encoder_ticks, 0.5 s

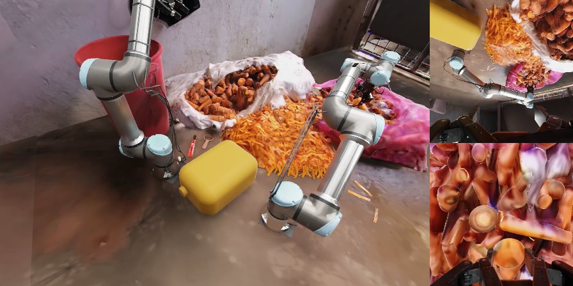R joints -99 -146 -25 -90 96 -129, 853 -564 216, 16 8 -98, -84 -51 -18, 52. L joints 106 -94 48 -35 -148 101, 327 318 713, 15 -84 -53, 98 17 0, 87. Camera -554 -269 980, 63 32 -71, 45 -89 0
922,386,1768,1019,3138,577,52,3251,975,2598,1651,369,3196,87

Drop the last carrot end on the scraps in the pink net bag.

922,380,1780,1009,3137,576,80,3251,975,2598,1651,369,3196,87
